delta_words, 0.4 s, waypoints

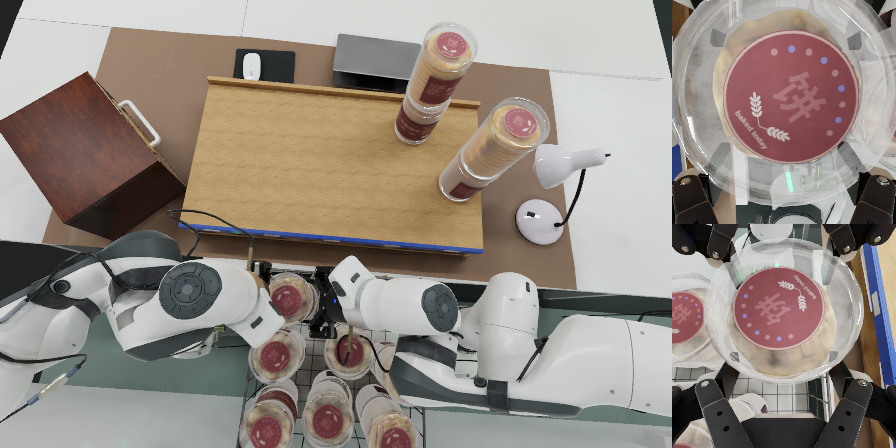R -39 750 29, -63 78 5, 8 0 100, 83. L -120 746 34, 12 99 2, -5 2 -100, 81. Camera 970, 4 96 27, 100 -4 0

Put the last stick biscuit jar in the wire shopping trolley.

R left 26 down 32 tipleft 3 close 10 L right 14 down 31 near 2 tipnear 2 cw 1 tipright 5 close 10
